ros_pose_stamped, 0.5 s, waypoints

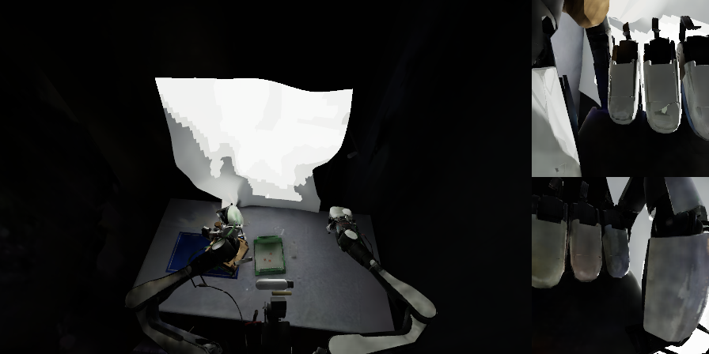R 490 -299 191, 24 59 -77, -93 37 0, 0, tips 44 85 65, 46 59 70, 26 76 6, 41 75 -7, 54 72 -21. L 439 199 320, 7 26 -96, 91 -41 -5, 18, tips 44 -93 68, 44 -48 68, 25 -71 7, 30 -78 -18, 50 -69 -22. Camera -42 23 1209, 64 -3 -77, -3 -100 1
right_pose: {position: {x: 0.4900, y: -0.2994, z: 0.1915}, orientation: {x: -0.527, y: 0.778, z: 0.190, w: 0.283}}
right_gripper: {position: 0.0000}
right_thumb: {thumb_x: 0.0437, thumb_y: 0.0847, thumb_z: 0.0650}
right_index: {index_x: 0.0455, index_y: 0.0593, index_z: 0.0699}
right_middle: {middle_x: 0.0260, middle_y: 0.0757, middle_z: 0.0065}
right_ring: {ring_x: 0.0407, ring_y: 0.0746, ring_z: -0.0075}
right_little: {little_x: 0.0543, little_y: 0.0722, little_z: -0.0213}
left_pose: {position: {x: 0.4393, y: 0.1992, z: 0.3201}, orientation: {x: -0.833, y: -0.536, z: -0.101, w: 0.092}}
left_gripper: {position: 0.0176}
left_thumb: {thumb_x: 0.0436, thumb_y: -0.0931, thumb_z: 0.0680}
left_index: {index_x: 0.0445, index_y: -0.0480, index_z: 0.0683}
left_middle: {middle_x: 0.0254, middle_y: -0.0711, middle_z: 0.0067}
left_ring: {ring_x: 0.0299, ring_y: -0.0777, ring_z: -0.0176}
left_little: {little_x: 0.0504, little_y: -0.0689, little_z: -0.0217}

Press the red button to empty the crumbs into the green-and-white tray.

right_pose: {position: {x: 0.4901, y: -0.2996, z: 0.1915}, orientation: {x: -0.527, y: 0.778, z: 0.190, w: 0.283}}
right_thumb: {thumb_x: 0.0437, thumb_y: 0.0846, thumb_z: 0.0649}
left_pose: {position: {x: 0.4468, y: 0.2713, z: 0.3190}, orientation: {x: -0.733, y: -0.664, z: -0.100, w: 0.109}}
left_gripper: {position: 0.0000}
left_thumb: {thumb_x: 0.0431, thumb_y: -0.0931, thumb_z: 0.0683}
left_ring: {ring_x: 0.0300, ring_y: -0.0778, ring_z: -0.0176}
